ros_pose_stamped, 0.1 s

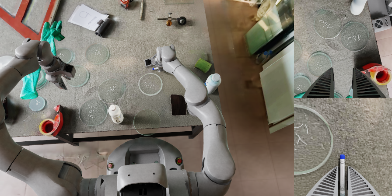R 682 -118 19, 25 3 -97, 96 15 25, 20. L 513 372 237, 0 0 -100, -97 25 0, 47. Camera 27 -13 1366, 32 -1 -95, -5 -100 0
right_pose: {position: {x: 0.6816, y: -0.1178, z: 0.0194}, orientation: {x: 0.644, y: 0.754, z: 0.095, w: 0.085}}
right_gripper: {position: 0.0200}
left_pose: {position: {x: 0.5129, y: 0.3723, z: 0.2372}, orientation: {x: 0.613, y: -0.790, z: 0.000, w: 0.002}}
left_gripper: {position: 0.0473}

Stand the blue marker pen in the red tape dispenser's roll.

right_pose: {position: {x: 0.6797, y: -0.1149, z: 0.0184}, orientation: {x: 0.644, y: 0.755, z: 0.095, w: 0.081}}
right_gripper: {position: 0.0204}
left_pose: {position: {x: 0.5127, y: 0.3725, z: 0.2372}, orientation: {x: 0.613, y: -0.790, z: 0.000, w: 0.002}}
left_gripper: {position: 0.0470}
